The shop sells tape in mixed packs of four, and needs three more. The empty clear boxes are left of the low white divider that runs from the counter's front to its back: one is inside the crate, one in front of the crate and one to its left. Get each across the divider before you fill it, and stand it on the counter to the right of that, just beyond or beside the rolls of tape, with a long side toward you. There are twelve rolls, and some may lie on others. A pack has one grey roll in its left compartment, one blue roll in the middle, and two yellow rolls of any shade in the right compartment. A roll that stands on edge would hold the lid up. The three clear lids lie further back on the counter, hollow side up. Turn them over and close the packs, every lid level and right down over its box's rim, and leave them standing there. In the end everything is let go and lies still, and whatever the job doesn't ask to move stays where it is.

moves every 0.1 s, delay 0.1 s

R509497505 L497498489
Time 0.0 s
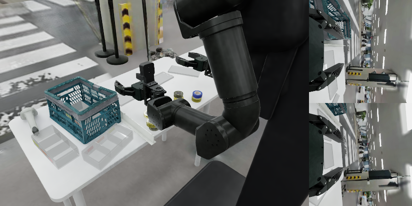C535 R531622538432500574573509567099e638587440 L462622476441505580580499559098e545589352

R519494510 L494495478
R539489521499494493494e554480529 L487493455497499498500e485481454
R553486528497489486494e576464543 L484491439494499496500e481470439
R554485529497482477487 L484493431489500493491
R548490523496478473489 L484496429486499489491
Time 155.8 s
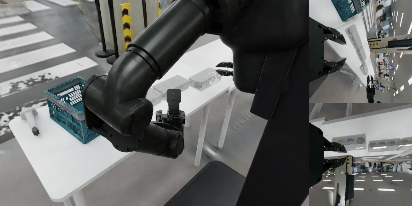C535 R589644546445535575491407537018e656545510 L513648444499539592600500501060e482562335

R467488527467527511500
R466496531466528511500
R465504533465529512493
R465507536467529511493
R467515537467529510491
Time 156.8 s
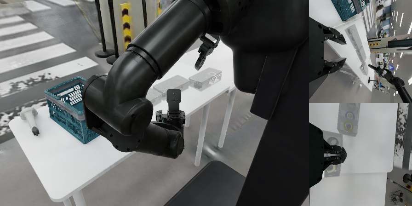C535 R564662571479595524573499569000e636546523 L513648444499539592600500501060e482562335

R503512498
R509504491
R511500489
R509501488
R505501491
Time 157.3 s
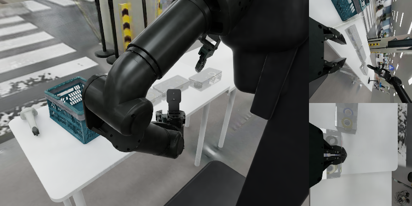C535 R567665568479595523573499568000e635548522 L513648444499539592600500501060e482562335

R504501493
R499500499
R495500504
R495500504
R497499502
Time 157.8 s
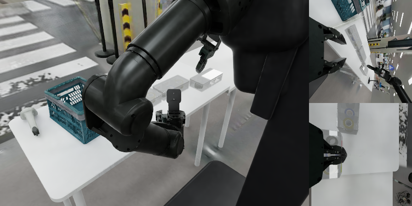C535 R567665568480595523573499568000e636548522 L513648444499539592600500501060e482562335

hold
hold
R499490500500500501514
R499480501500500501505
R509461496504500504522
R518447490507499507519
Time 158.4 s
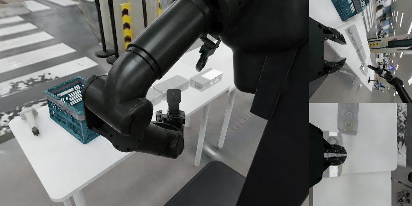C535 R567657568477594525574500568007e641541521 L513648444499539592600500501060e482562335

R533449481509498508540
R536453476510498510540
R531470475507498507540
R523484480504499503528
R510493488501499502516
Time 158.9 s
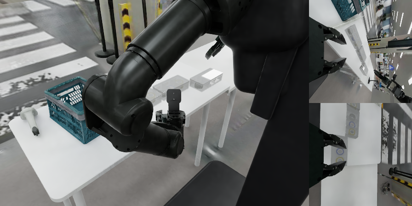C535 R581636561464585539572499569063e660520513 L513648444499539592600500501060e482562335

R504498494500499500507
R500500498
R499500498
hold
hold
hold
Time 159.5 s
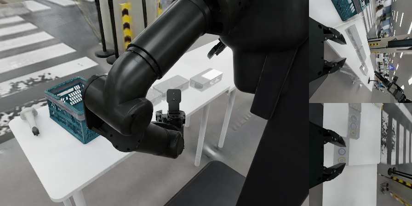C535 R582636560464585539572499569069e661517512 L513648444499539592600500501060e482562335

hold
hold
hold
hold
hold
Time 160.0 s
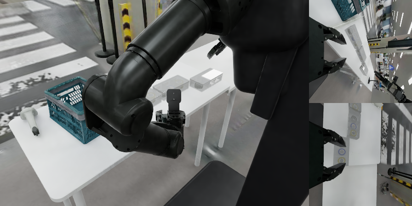C535 R582636560463585539572499570069e661517512 L513648444499539592600500501060e482562335

hold
hold
hold
hold
hold
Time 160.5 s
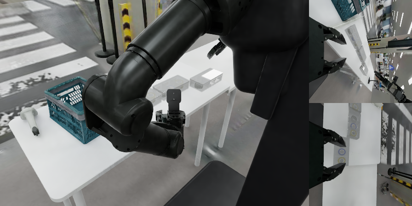C535 R582636560463585539572499570069e661517512 L513648444499539592600500501060e482562335

hold
hold
hold
hold
hold
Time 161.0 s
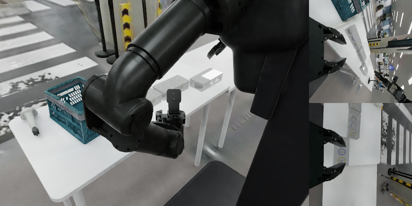C535 R582636560463585539572499570069e661517512 L513648444499539592600500501060e482562335

done
